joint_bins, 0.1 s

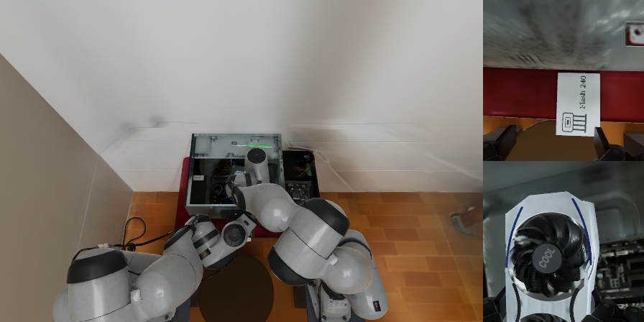R joints -82 -31 124 -135 43 150 110, 421 -45 42, 10 -2 -99, -97 21 -10, 83. L joints -6 -21 -71 -168 -23 163 -56, 177 39 67, 24 0 -97, 1 -100 0, 89. Camera -89 17 1222, 48 0 -88, 0 -100 0

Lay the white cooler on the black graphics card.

131 130 124 128 125 126 130 122 128 128 128 128 128 128 128 254
